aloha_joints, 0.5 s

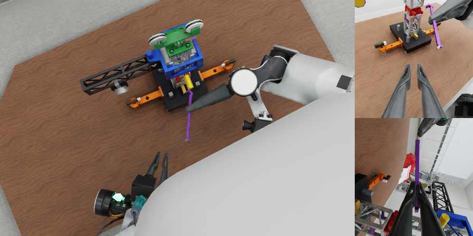R joints -43 -37 62 19 -54 -23 -47, 258 -40 132, 4 98 -21, -16 22 96, 3. L joints -35 47 -87 -24 -52 37 -9, 209 45 122, 71 -60 -36, -61 -78 10, 9. Camera 151 45 817, 15 -8 -99, -45 -89 0
[-0.612, 0.813, -1.525, -0.424, -0.910, 0.646, -0.153, 0.23, -0.752, -0.642, 1.076, 0.329, -0.947, -0.394, -0.813, 0.08]

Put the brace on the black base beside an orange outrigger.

[-0.511, 0.763, -1.458, -0.368, -0.780, 0.607, -0.138, 0.22, -0.856, -0.725, 1.101, 0.275, -1.116, -0.436, -0.872, 0.00]
